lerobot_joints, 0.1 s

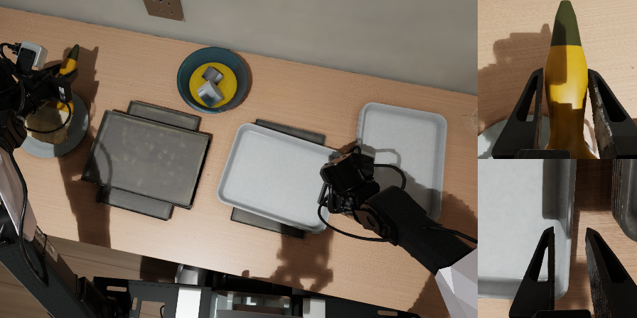R joints 35 104 -70 40 -10 47, 291 -166 62, 21 2 -98, -23 -97 -7, 22. L joints 24 121 -85 -3 -31 23, 521 462 109, 78 -20 -59, -25 -97 0, 34. Camera 184 44 865, 21 2 -98, 8 -100 0
{"right_j1.pos": 35.2, "right_j2.pos": 104.2, "right_j3.pos": -70.2, "right_j4.pos": 39.7, "right_j5.pos": -9.9, "right_j6.pos": 47.0, "right_grip.pos": 24, "left_j1.pos": 24.2, "left_j2.pos": 121.5, "left_j3.pos": -84.6, "left_j4.pos": -2.6, "left_j5.pos": -31.0, "left_j6.pos": 22.5, "left_grip.pos": 36}

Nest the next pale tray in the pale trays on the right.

{"right_j1.pos": 35.2, "right_j2.pos": 104.2, "right_j3.pos": -70.2, "right_j4.pos": 39.7, "right_j5.pos": -9.9, "right_j6.pos": 47.0, "right_grip.pos": 22, "left_j1.pos": 27.3, "left_j2.pos": 128.8, "left_j3.pos": -88.6, "left_j4.pos": 0.0, "left_j5.pos": -31.4, "left_j6.pos": 26.0, "left_grip.pos": 0}
